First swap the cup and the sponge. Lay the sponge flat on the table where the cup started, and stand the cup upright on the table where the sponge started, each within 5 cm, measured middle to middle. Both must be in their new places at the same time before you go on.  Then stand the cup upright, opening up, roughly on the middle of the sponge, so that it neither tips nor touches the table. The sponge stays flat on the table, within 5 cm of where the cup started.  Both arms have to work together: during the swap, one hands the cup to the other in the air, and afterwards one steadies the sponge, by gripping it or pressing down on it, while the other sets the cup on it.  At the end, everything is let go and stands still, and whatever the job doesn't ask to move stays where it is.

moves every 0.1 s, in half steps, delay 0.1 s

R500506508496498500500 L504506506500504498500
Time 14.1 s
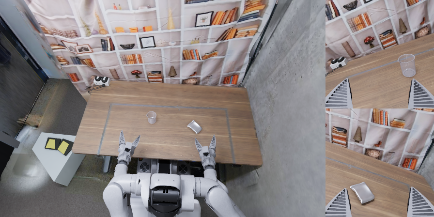C559 R570804373510533594593464502119e597754218 L445801381506538592593530481118e449769219

R499512514492494500500 L507514514500508496500
R496524536484486503500 L518532533498516492500e434554537
R494536552476478503500 L526544549497524488500e410574556
R497546572468472503500 L539556566499534486500
R496552584464470504500e590568680 L542562578499540482500
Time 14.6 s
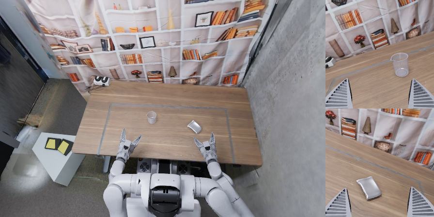C559 R569813380496551586593471522119e606762235 L450811389524539589591522465118e436781230

R498546594464468502500 L540564584499542480500
R503540598466466502500 L540562588501542482500
R505542598466466502494 L538562586501540482495
R506544594464468502494 L534562585501540482495
R512524588474474499500 L523548573501532486495
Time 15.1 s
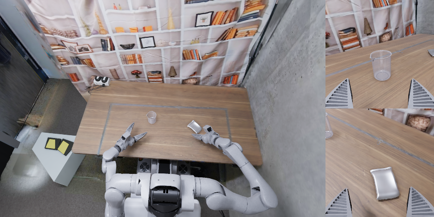C559 R567829396469576557583492556113e624763276 L460829406561533572575505434114e420797258

R522506587482478497500 L519536561502526490500
R514486577488484501500e479554609 L514520539500516494500e461496574
R509478576492488500500e470564597 L507508524500508496500e466490544
R495468564496492502500e475546575 L498504510
R488460549e486518545 L496502504
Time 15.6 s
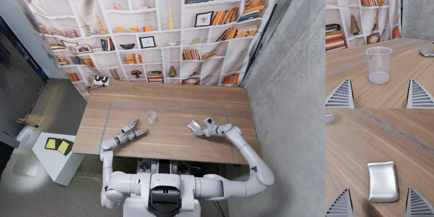C559 R570833405465583544576498565113e626759296 L462835415571530563566500425112e411798277

R497472526
R502494506
hold
hold
hold
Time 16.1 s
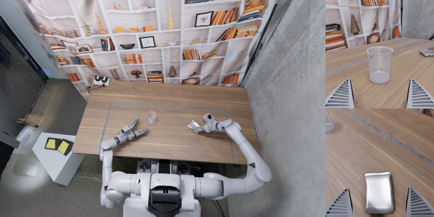C559 R570830408464582545576497565113e624762301 L462835415571529564566501425112e411799279

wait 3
R496514502500498500495 L515504513
R494528506500498500495 L527510525
R487542515502496500492 L544518542500500500495
R483552519502494500492e474548509 L555524556500500500495
R481546517502496502492e472548509 L559522559502500500492
R479542513500498504492 L555518560502500500492
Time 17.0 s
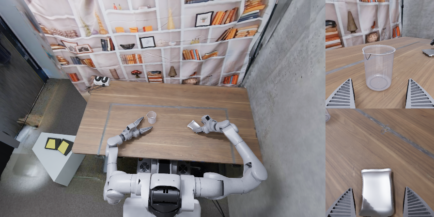C559 R569841411464582545574496567098e621768302 L474840425572529563566500425105e414801287

R484532507500498502494 L540512544502500500492
R490514508 L525506531
R494502508502500502492 L511504516500498500492
R498500504500500502495 L504500506500500500492
R498498502500500500492 L500502500500500502492
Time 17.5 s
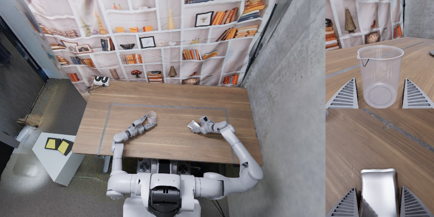C559 R567846412463582544574497567084e618772303 L480841431572528564566501425090e418802294

R498498502502500500492 L500502500500500502492
R498498502502500500492 L502502498498500500492
R498498500500500500492 L500504498498500500492
R500498502500500500492 L500502498500500500492
R498498500500500500492 L500502498500500500492
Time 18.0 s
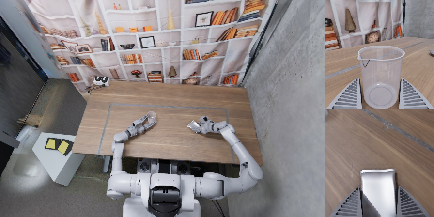C559 R567845412463582544574497567068e618772303 L480841431571529564566501425074e418802294

R498500498500500500492 L500502498500500500492
R498500500500500500492 L500502500500500500492
R500502500500500500495 L500502500500500500495
L500502500500500500495
L500502500500500500506
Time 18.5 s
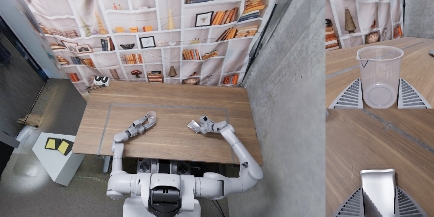C559 R567845412463582544574497567062e618772303 L480841431572529564566501425072e418802294

R502488500500500500506 L500488500
R502476500 L500476500
R500456500 L500458500
R498444500 L500446500
R498452502 L500450500
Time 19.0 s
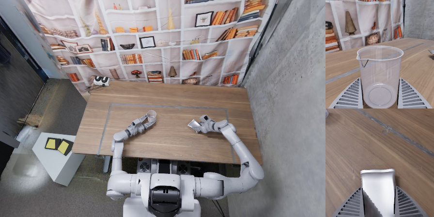C559 R567839412463582544574497567062e619770304 L480835431571529564566501425072e418802293

R500464502e498498506 L500462498
R500478500e496504504 L500480498
R498496498 L500490500
R498504496 L502494500
L502494500
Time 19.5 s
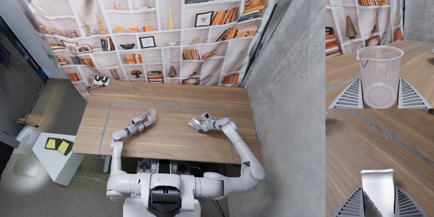C559 R567834412463582544574497567062e619769305 L480831431571529564566501425072e417802292

L502494500
L502494500
L500494500
hold
hold
hold
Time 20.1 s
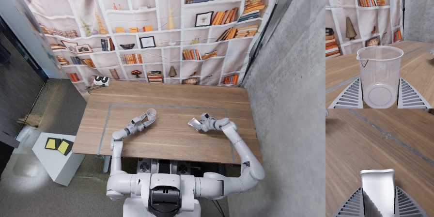C559 R567834412463582544574497567062e619769305 L480830431572529564566501425072e416801292

hold
R490500502500496500500 L486494497
R480500503 L474490493
R455496512500488500500 L445480485
R435496515502482500500 L425472477
R401486527504474502500 L419472476
R375486532502468502500 L423474474
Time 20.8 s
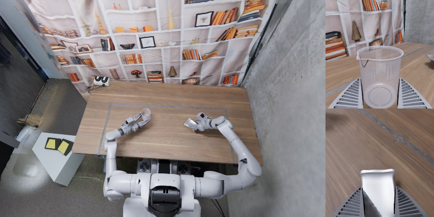C559 R555837412459583538564497576062e614771313 L466824428571528564567501425072e411799289

R362478538504466502500 L445482481
R362472544506466502500 L465490488e463478490
R360476538504466504500 L486496495e468480495
R360478538504466504500 L492506498
R360480536504464502500 L500504500
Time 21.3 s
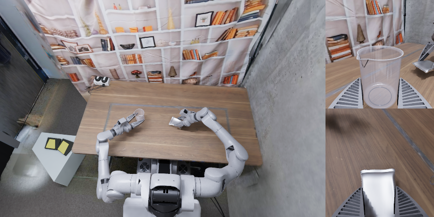C559 R523836418449582524539498592062e599772332 L457821425572529564566501425072e405795286

R357482535504464502500
R358480537504464502500
R357482533502464502500 Le484490501
R359486531502464502500 Le482488499
R361492528504466502500 L496504498
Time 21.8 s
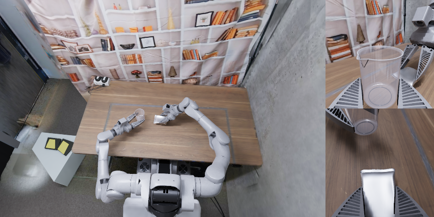C559 R495836424444582508512498599062e577768348 L458821425572528564566501425072e403794286

R407522518504478502500
R452548508502490502500
R488552503
R496540500
R498520500
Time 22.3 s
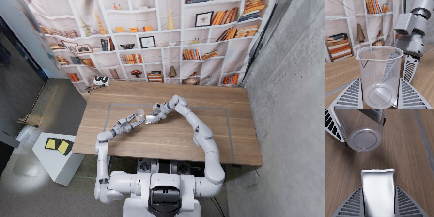C559 R480843428442581502500497600062e555764354 L457821425572529564566501425072e402794286

R500508500 Le490492500
R500502500500500498533 Le490494500
R502502502500500498533
R504502502502500500520
R504500504e508496504
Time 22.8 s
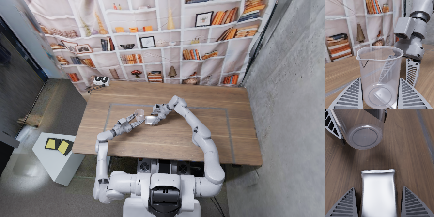C559 R480845428442582502499497600094e553765353 L457821425572529564566501425072e401793286

R502502502e504494504
R498498502
R496496502
hold
hold
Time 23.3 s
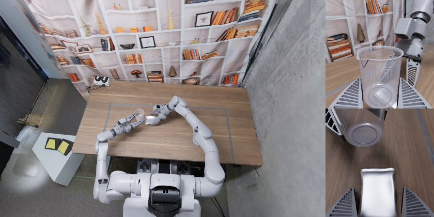C559 R480845428442582503499496600094e554765353 L457821425571529564566501425072e401793286

hold
hold
hold
hold
R508478500
R516456499
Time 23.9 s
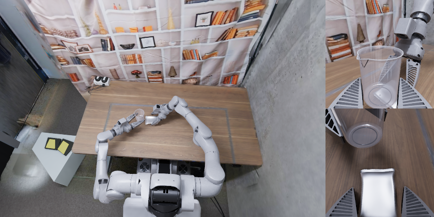C559 R480844428442581503499496600094e559765353 L457821425572529564566501425072e401793286

R522422495500510504510
R520396489502520510510
R509410476507532516507
R498436464507542520500
R490460448505544520500
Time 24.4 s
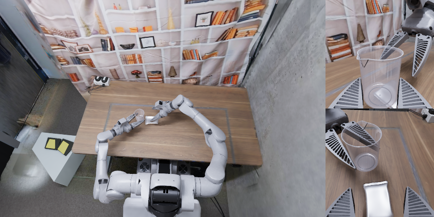C559 R479822426436575517516492598104e574768350 L457821425572529564566501425072e401793286

R483472445505542520500
R475476443505542520500
R469478439503542522500
R463476436503540524500e431596399
R459472436503540526500e415586390
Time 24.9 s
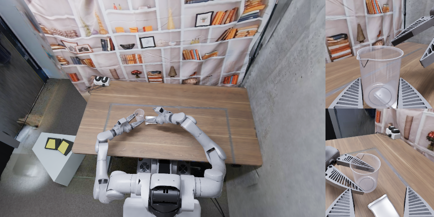C559 R472809416436557552558491581104e572791328 L457821425572529564566501425072e401793286

R468470449503534522500
R468474453503528520500
R481484473501520512500
R487496481498512508500
R498502492e497504488
